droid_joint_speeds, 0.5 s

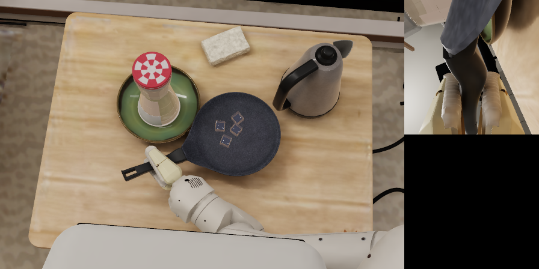R joints -31 69 68 121 -21 -37 -120, 456 114 96, 65 75 -10, -32 16 -93, 33. Camera 147 -27 1333, 29 2 -96, 7 -100 0

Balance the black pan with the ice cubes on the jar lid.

[0.10, -0.04, 0.29, 0.25, 0.72, -0.50, -0.52, 1.00]
